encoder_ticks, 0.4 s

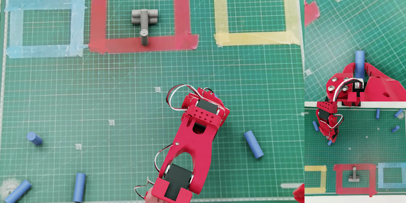R joints 23 5 28 38 85, 217 -85 20, 29 -12 -95, -51 -86 -5, 15. Camera -10 1 871, 26 1 -96, 0 -100 -1
2314,2106,2370,2484,3017,15

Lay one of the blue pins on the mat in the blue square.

2311,2115,2365,2492,3101,30
